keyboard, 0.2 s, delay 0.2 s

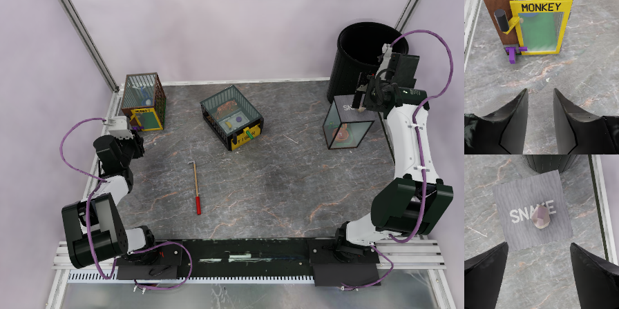R 388 683 572, 14 66 74, 98 2 -20, 70. L -372 813 540, 0 31 95, 100 -3 1, 26. Camera 949, -4 86 50, 100 4 0

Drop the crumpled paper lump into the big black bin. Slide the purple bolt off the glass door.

L> a9 f7 w4 q1
